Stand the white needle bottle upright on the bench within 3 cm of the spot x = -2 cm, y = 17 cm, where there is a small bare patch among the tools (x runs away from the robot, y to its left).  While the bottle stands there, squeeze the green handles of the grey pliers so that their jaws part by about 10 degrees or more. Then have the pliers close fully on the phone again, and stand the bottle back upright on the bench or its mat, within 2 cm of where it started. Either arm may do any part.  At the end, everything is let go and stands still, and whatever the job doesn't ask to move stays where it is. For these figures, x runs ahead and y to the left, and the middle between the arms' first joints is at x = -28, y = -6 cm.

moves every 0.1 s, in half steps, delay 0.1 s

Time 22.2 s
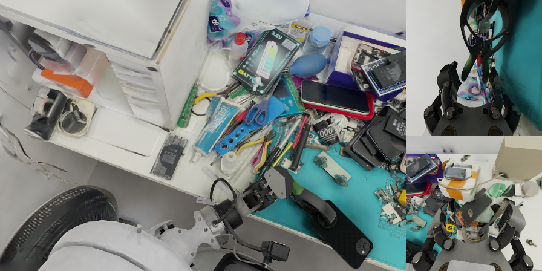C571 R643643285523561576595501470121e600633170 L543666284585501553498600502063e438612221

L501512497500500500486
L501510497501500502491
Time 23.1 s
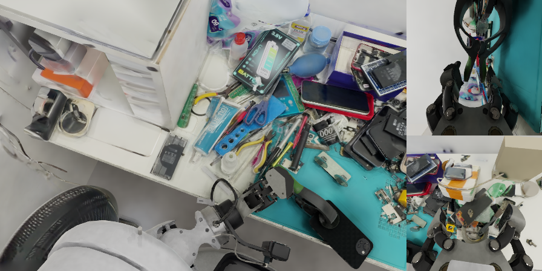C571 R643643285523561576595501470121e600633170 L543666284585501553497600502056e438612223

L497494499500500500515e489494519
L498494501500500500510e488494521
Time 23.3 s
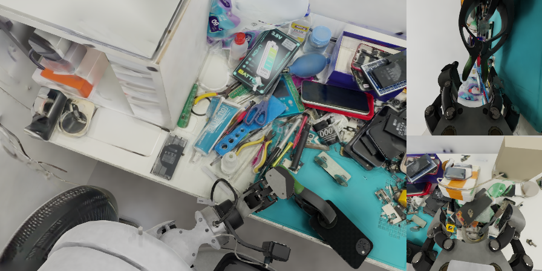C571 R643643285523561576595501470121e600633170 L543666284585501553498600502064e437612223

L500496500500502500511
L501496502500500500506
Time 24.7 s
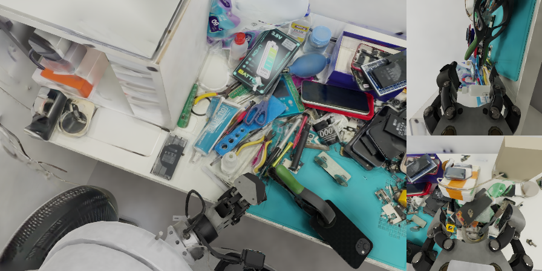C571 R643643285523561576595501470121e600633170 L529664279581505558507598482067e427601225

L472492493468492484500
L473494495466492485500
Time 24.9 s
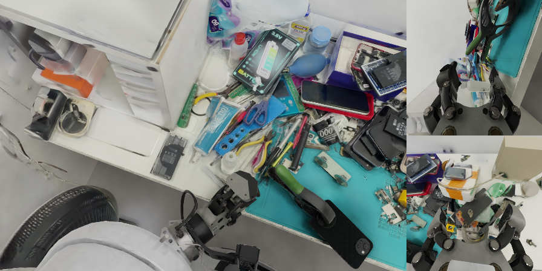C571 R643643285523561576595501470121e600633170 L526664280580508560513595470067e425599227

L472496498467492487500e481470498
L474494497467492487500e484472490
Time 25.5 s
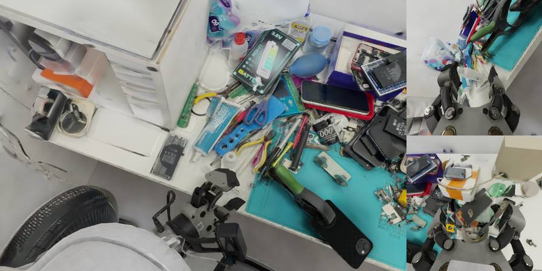C571 R643643285523561576595501470121e600633170 L517663281574520564533572439058e419589229

L480498505466492485500e489474492
L478498510469490486500
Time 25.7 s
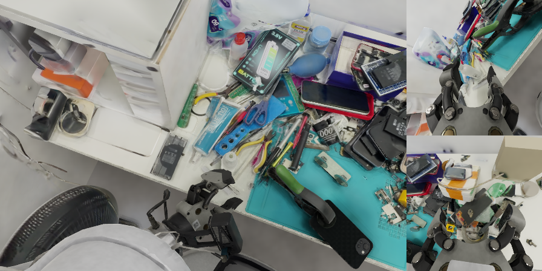C571 R643643285523561576595501470121e600633170 L516663281574523563537564433057e419588229

L480500510469490486500
L482500509467490487500
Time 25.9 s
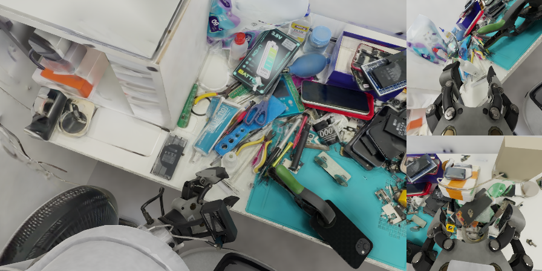C571 R643643285523561576595501470121e600633170 L513663282573527563543554428057e418585230

L483500510467490487500
L486500511469490486500
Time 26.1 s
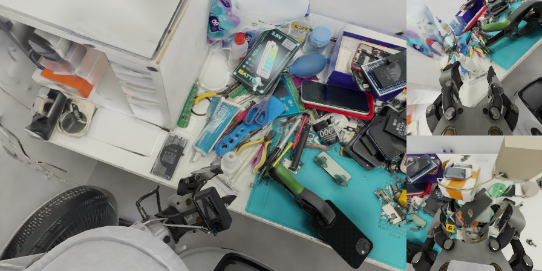C571 R643643285523561576595501470121e600633170 L511664283571532562550539423057e416582231

L484502512469490486500
L486502511470492488500
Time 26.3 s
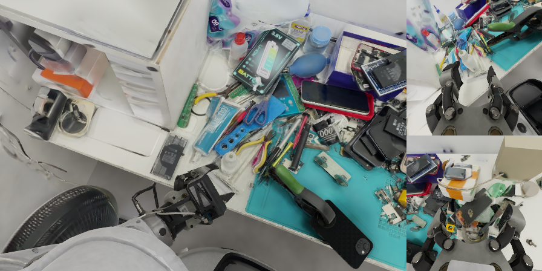C571 R643643285523561576595501470121e600633170 L510664284571536561555527421057e416580233

L487500511475494490500
L491500509480494492500
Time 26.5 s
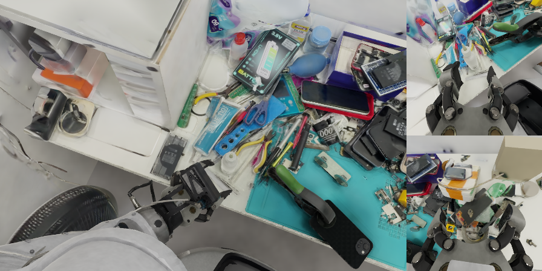C571 R643643285523561576595501470121e600633170 L509665286571539559557517420057e415578234

L491502509480494492500
L491502509480494492500
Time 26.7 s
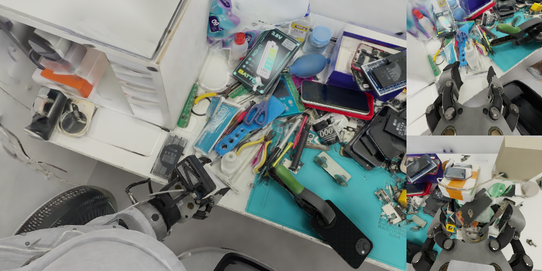C571 R643643285523561576595501470121e600633170 L508665286571541558559511420057e415577235

L489500510480494492500
L494500505488496493500
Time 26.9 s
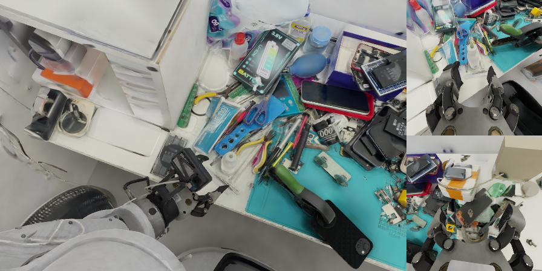C571 R643643285523561576595501470121e600633170 L507665287571543556561503421057e414576236

L496498502
hold
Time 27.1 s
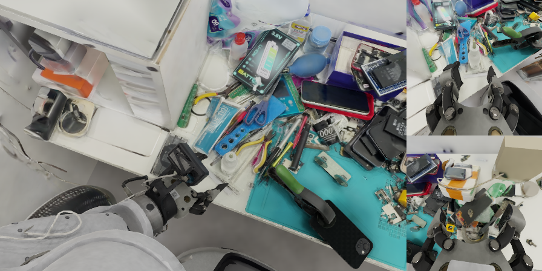C571 R643643285523561576595501470121e600633170 L507665287571543556562499421057e414576236

hold
hold
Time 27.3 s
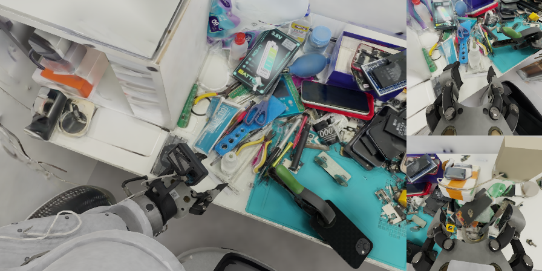C571 R643643285523561576595501470121e600633170 L507665287571543556562499421057e414576236

hold
L519514517
L542526533
L547520537
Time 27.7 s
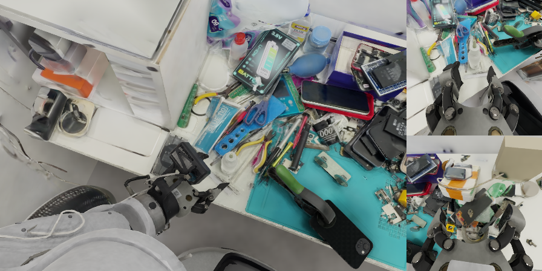C571 R643643285523561576595501470121e600633170 L509667289571544555562499422057e415579235

L541516534
L537518531
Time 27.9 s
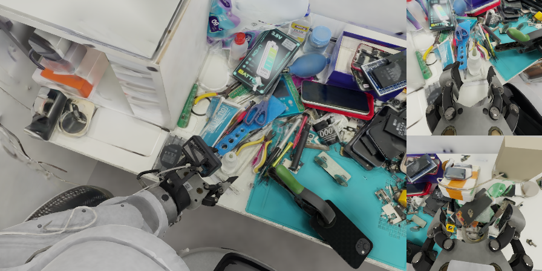C571 R643643285523561576595501470121e600633170 L513669292571543556562499422057e417585235

L523510520500500500460
L509502509500500500460
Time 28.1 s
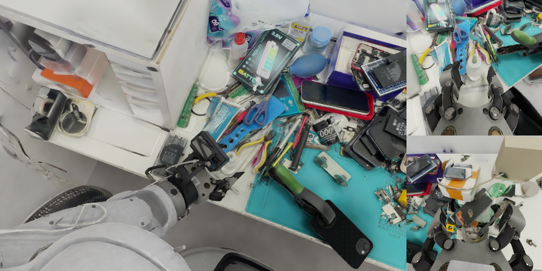C571 R643643285523561576595501470121e600633170 L516671295571543556562499422051e419588235

L503500501500500500460
L502500499500500500466
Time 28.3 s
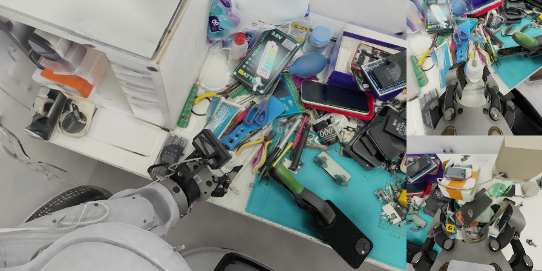C571 R643643285523561576595501470121e600633170 L517671296571543556562499422035e419589235

L502500499500500500466
L502500499500500500466
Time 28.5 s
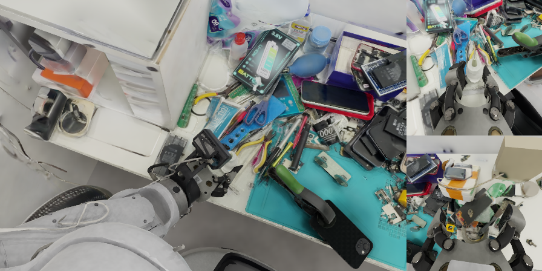C571 R643643285523561576595501470121e600633170 L517671295571543556562499422035e419589235

L500486500
L500472500
L496444500
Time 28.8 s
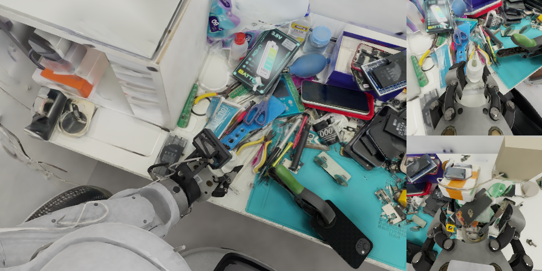C571 R643643285523561576595501470121e600633170 L517670295571543556562499422035e418588235

L492424497
L496450495
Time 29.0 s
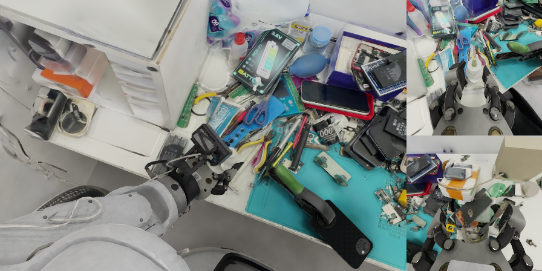C571 R643643285523561576595501470121e600633170 L516661296570543556563499422035e416582238

L499484494
hold
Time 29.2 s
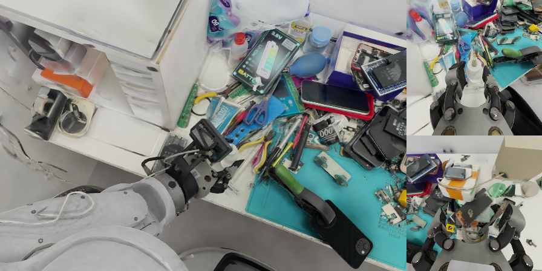C571 R643643285523561576595501470121e600633170 L516659295571543556562499422035e415579239

hold
hold
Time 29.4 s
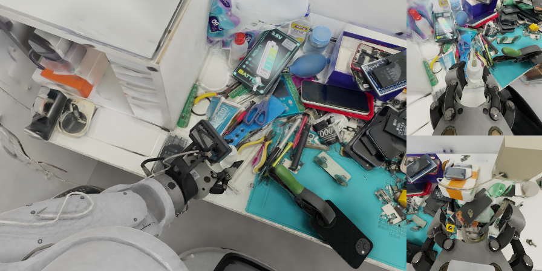C571 R643643285523561576595501470121e600633170 L516660295571544556562499422035e415578238

L471496505500490500490
L441494511500482500490
L427498509500478500490
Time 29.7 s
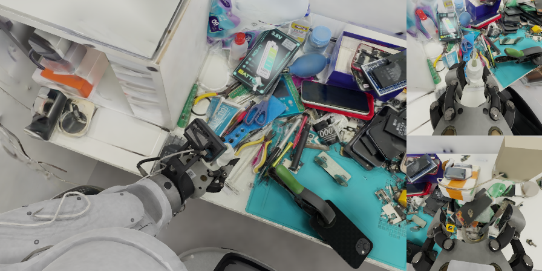C571 R643643285523561576595501470121e600633170 L512659296568543559566499425035e415577238

L449500505501486502490
L449502505499486503490
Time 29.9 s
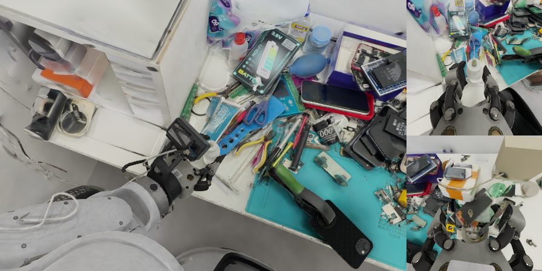C571 R643643285523561576595501470121e600633170 L506658297564543564571499429035e414573236

L435498511500480500490
L424498512500476500490
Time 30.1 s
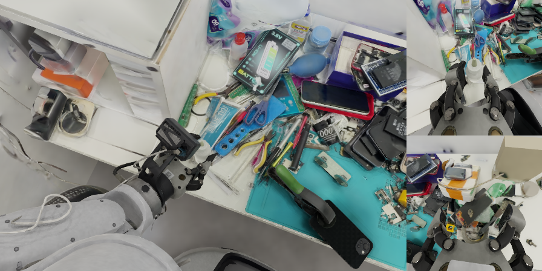C571 R643643285523561576595501470121e600633170 L500658298561543567574499433035e413571234

L448502507498484501490
L450502511499484503490
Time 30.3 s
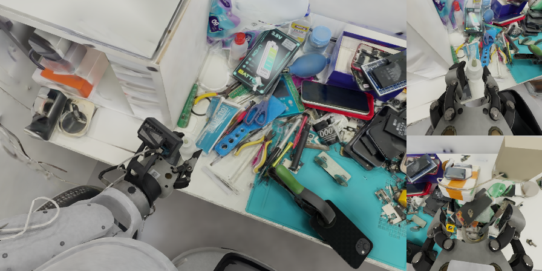C571 R643643285523561576595501470121e600633170 L493658299555543572580499440035e413569230

L436500520500478500490
L424502521500474500490e508498443
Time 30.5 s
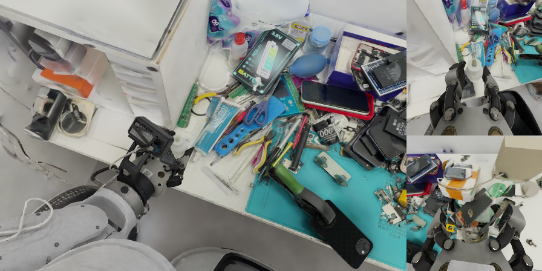C571 R643643285523561576595501470121e600633170 L489658301551543575583499444035e413568228

L452502512501484502490e507502454
L453504518501482502490
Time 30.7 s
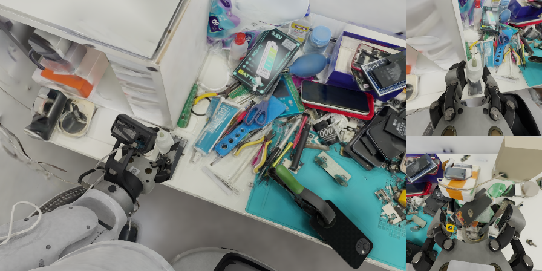C571 R643643285523561576595501470121e600633170 L482658302545543578587499451035e414568223

L442506528500476500490
L435506531500474500490
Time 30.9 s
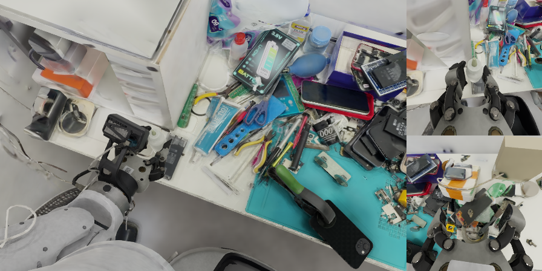C571 R643643285523561576595501470121e600633170 L476658305537543582591499459035e415569219

L445518529500478500490e513530467
L456528528501482502490e516540473
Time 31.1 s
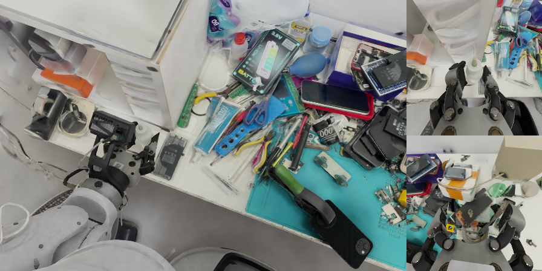C571 R643643285523561576595501470121e600633170 L471659307532543584594499465035e415570217

L463530524500484500490
L472524520500486500490
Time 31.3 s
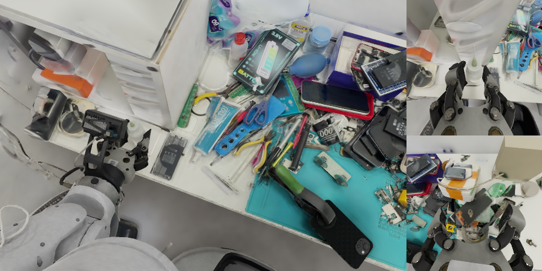C571 R643643285523561576595501470121e600633170 L467662310527543586596499471035e417574215

L486524511500492500490
L497524504
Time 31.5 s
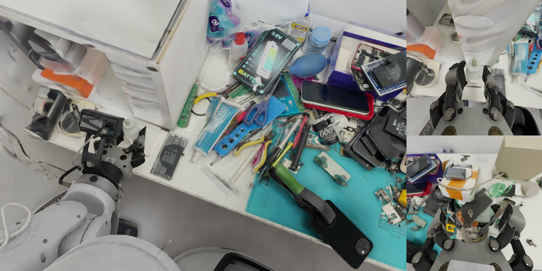C571 R643643285523561576595501470121e600633170 L464665311523543587597499475035e418577215

L501522502
L501518502
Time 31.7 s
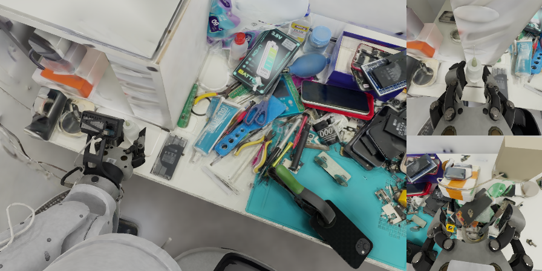C571 R643643285523561576595501470121e600633170 L464668311522544587597499475035e418579215

L502514504
L501512502
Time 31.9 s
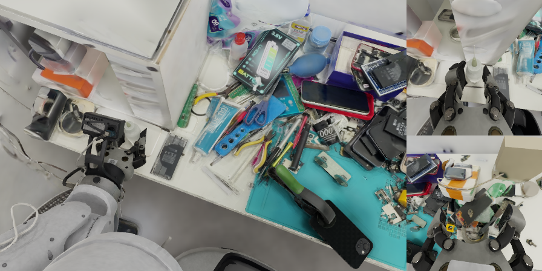C571 R643643285523561576595501470121e600633170 L464669312522544587597499475035e418580215

L503512501
L503514501
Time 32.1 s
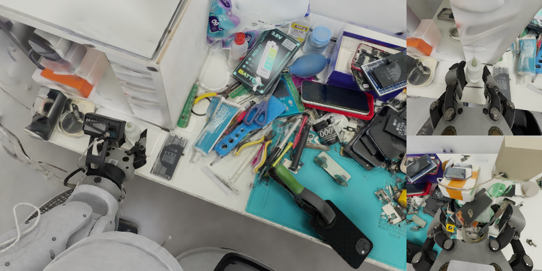C571 R643643285523561576595501470121e600633170 L464670312522544587597499475035e419581215

L501510502
hold
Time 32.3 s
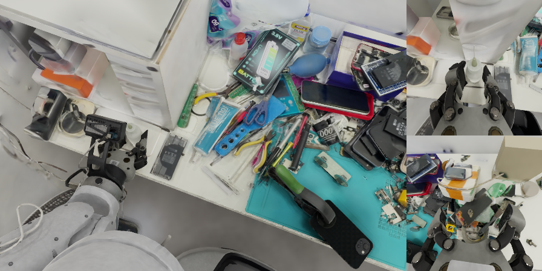C571 R643643285523561576595501470121e600633170 L464671312522544587597499475035e419582215

hold
hold
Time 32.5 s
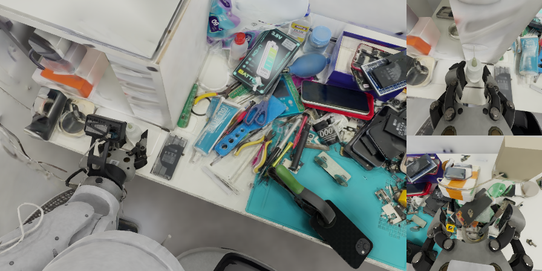C571 R643643285523561576595501470121e600633170 L464671312523543587597499475035e419582216

hold
L500500500500500500522
L500500500500500500522
L500500500500500500519
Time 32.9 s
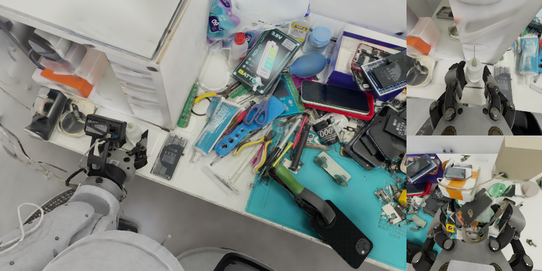C571 R643643285523561576595501470121e600633170 L464671312523543587597499475052e419583216

L500500500500500500505
hold
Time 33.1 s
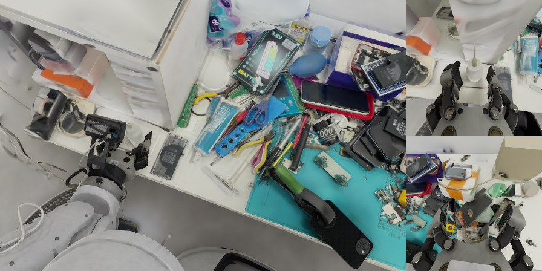C571 R643643285523561576595501470121e600633170 L464671312523543587597499475055e419583216

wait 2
L494488474
L487474449
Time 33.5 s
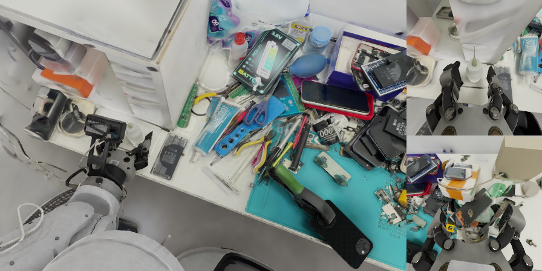C571 R643643285523561576595501470121e600633170 L464670311523543588597499475056e419581214

L484474439
L490484460
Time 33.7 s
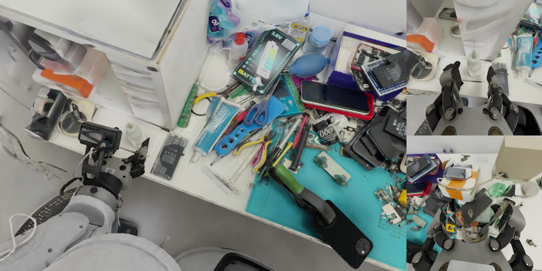C571 R643643285523561576595501470121e600633170 L462668304523543587597499475056e419577212

L492486470
L492484470
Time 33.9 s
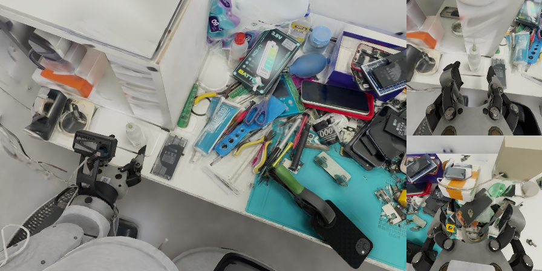C571 R643643285523561576595501470121e600633170 L462666302523543587597499475056e418574210

L492486469
L492488475
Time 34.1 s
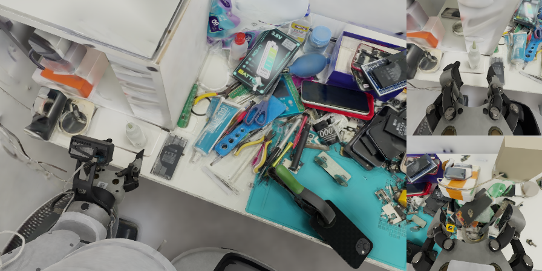C571 R643643285523561576595501470121e600633170 L461665299523543587597499475056e418572209

L494490483e508486476
L495492485e510490475
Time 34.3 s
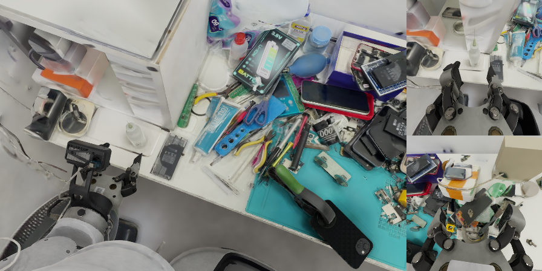C571 R643643285523561576595501470121e600633170 L461664297523543587597499475056e419570207

L494492487
L497492488
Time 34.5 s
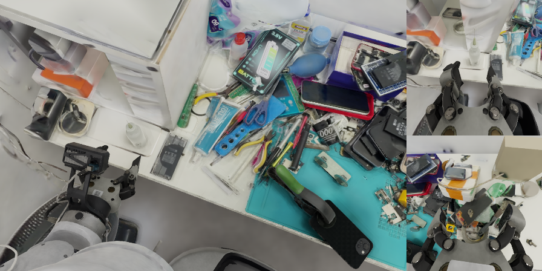C571 R643643285523561576595501470121e600633170 L460664296523543587597499475056e420570205

L498492487
L498494487
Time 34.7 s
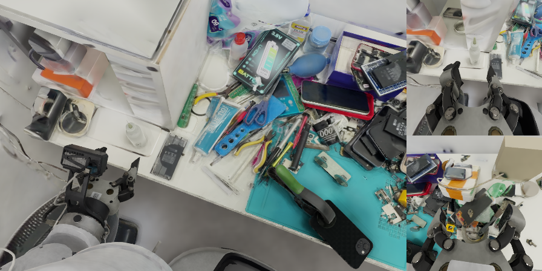C571 R643643285523561576595501470121e600633170 L460663295523543587597499475056e420568204

L498496492e510496480
L498496496e509500482
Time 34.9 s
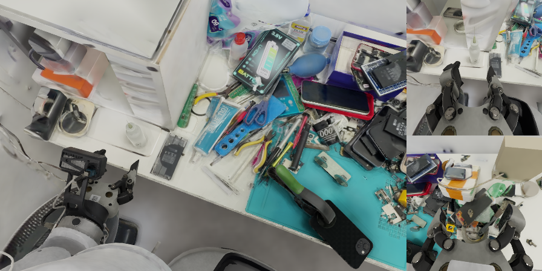C571 R643643285523561576595501470121e600633170 L460663294523543587597499475056e420568203

L497498499
hold
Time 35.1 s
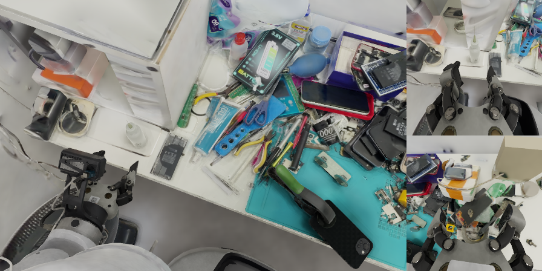C571 R643643285523561576595501470121e600633170 L459662293523543587597499475056e421568202

hold
hold
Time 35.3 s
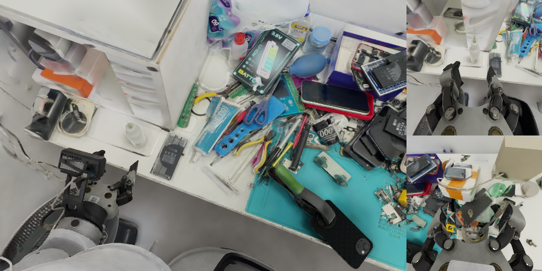C571 R643643285523561576595501470121e600633170 L459662293523543587597499475056e421568202

hold
hold
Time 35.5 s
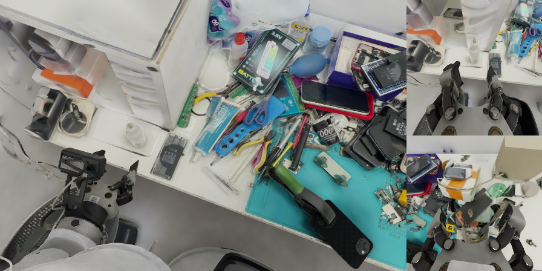C571 R643643285523561576595501470121e600633170 L459662293523543587597499475056e421568202

hold
hold
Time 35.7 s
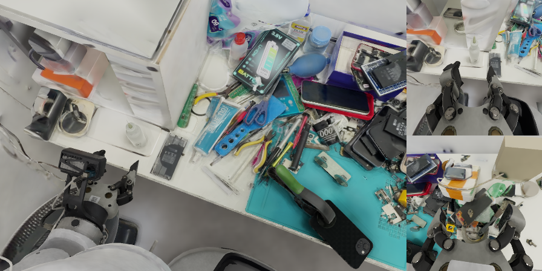C571 R643643285523561576595501470121e600633170 L460662293523543587597499475056e421568202

hold
hold
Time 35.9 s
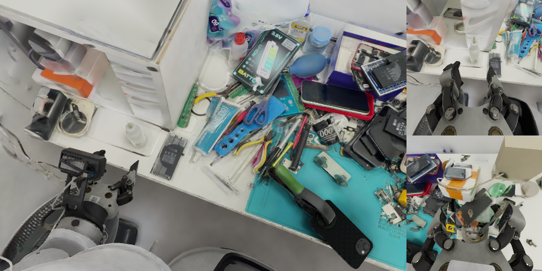C571 R643643285523561576595501470121e600633170 L460662293523543587597499475056e421568202

hold
hold
